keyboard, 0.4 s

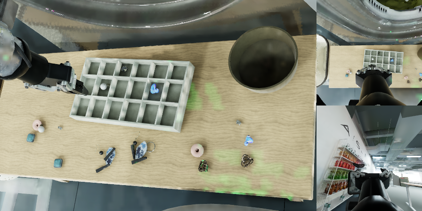R 663 8 -283, 89 -44 12, 8 -11 -99, 98. L -448 646 311, 1 100 8, 99 0 -14, 7. Camera 933, -39 85 34, 91 42 0

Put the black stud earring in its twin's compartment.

L> d34 f4 w24 i1 x4
